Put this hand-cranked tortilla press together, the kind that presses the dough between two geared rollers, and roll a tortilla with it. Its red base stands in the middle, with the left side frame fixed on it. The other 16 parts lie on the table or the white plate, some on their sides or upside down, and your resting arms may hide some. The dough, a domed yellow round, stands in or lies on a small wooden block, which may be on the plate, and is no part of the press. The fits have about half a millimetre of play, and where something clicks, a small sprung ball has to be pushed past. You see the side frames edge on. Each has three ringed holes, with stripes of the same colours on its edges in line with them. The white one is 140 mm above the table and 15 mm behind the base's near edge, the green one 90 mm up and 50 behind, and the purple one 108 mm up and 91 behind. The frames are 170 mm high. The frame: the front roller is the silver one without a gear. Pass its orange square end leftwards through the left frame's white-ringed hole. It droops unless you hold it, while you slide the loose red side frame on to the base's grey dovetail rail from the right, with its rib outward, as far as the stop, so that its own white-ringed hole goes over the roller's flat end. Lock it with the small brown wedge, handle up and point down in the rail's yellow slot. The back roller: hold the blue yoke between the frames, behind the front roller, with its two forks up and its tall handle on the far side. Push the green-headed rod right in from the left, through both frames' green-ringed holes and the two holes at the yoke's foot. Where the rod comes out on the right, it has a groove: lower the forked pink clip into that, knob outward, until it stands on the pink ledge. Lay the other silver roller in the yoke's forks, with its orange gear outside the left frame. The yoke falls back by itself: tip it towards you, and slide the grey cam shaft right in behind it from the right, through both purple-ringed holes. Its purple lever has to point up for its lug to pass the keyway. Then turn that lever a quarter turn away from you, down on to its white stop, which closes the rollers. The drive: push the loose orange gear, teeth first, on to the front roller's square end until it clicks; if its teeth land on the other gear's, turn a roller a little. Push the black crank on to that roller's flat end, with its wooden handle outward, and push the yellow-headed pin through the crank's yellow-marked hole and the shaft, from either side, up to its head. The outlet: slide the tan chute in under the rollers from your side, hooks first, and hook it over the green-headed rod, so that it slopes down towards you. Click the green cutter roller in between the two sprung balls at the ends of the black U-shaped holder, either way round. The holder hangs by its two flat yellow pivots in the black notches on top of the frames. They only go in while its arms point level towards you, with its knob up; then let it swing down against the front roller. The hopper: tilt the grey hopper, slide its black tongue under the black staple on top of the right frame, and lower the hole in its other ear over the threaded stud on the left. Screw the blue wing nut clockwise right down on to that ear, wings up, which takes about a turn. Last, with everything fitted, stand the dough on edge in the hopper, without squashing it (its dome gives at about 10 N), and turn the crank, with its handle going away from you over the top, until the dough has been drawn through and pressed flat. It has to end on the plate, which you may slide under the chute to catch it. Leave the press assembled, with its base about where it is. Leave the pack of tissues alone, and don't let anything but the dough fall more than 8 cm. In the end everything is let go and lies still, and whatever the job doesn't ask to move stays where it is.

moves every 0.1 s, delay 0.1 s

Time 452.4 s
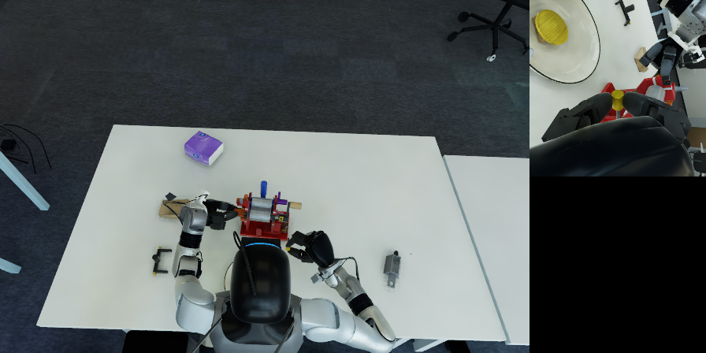C556 R521724344414543528473416547011e573720282 L481728370599501487509568573021e448723325

R487478519487509518494
R487479519487509517494
R491486515489507512494
R493493510492504508494
R496497507495502505494
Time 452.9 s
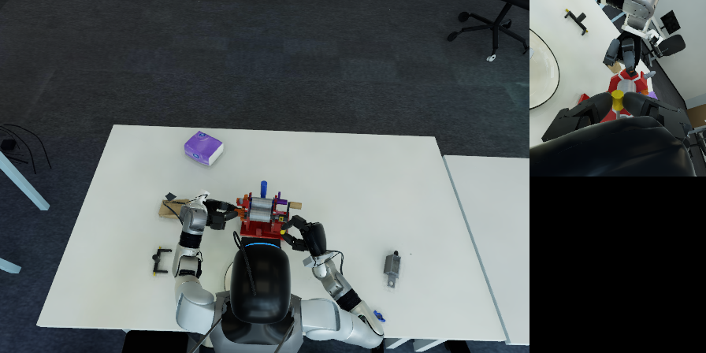C556 R518718352410528533499423564011e570726287 L481728370599501487509568573021e448723325

R496496507496502505494
R496495506497502505494
R496496506497503504494
R496495502
R497495500
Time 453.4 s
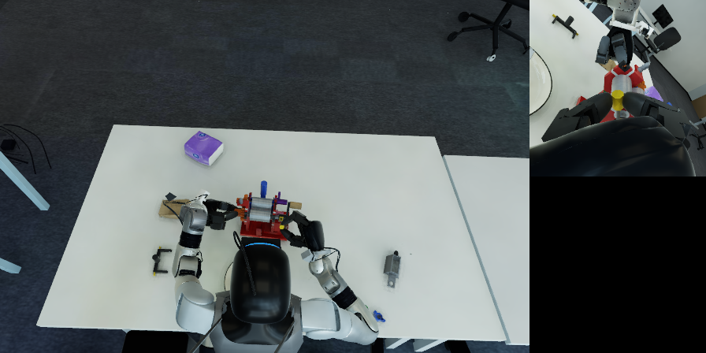C556 R518718355410525535507429570011e568727289 L481728370599501487509568573021e448723325

R497494498
R497494498503499500494
R497494498503499500494
R497493498503499500494
R497493498503499500494
R497494498503499500494
R497494498503499500494
